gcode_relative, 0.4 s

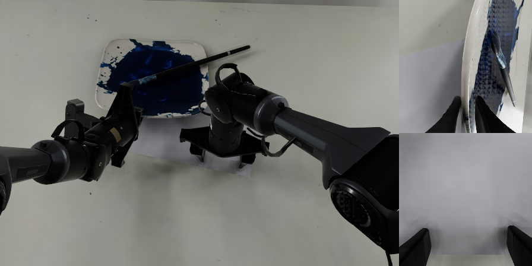R 330 -29 14, -1 0 -100, -17 -99 0, 70. L 406 146 52, 75 -23 -63, 60 -18 78, 11. Camera 1 13 723, 48 1 -88, 1 -100 0

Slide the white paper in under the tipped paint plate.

T1 G91 G1 X0.4 Y-0.5 Z0.5 A0.0 B0.0 C0.0 S69.5
T2 G91 G1 X-0.5 Y0.3 Z0.1 A0.0 B0.0 C0.0 S2.7
